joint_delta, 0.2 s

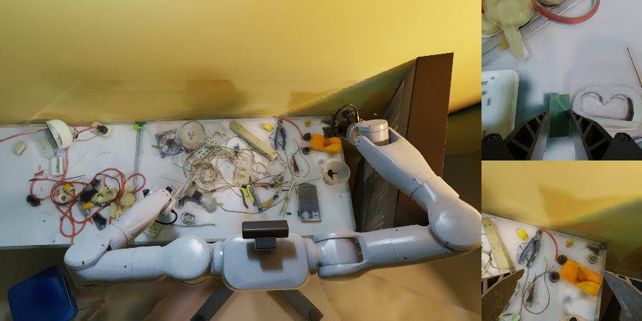R joints -102 30 92 -114 123 34 -9, 459 -300 325, 55 15 -82, 25 -97 -1, 82. L joints 11 2 33 -120 -141 -11 56, 240 414 50, 14 27 -95, 82 -57 -5, 20. Camera 7 51 1341, 31 0 -95, -3 -100 -2

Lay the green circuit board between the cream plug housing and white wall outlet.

L387583651401534445508480
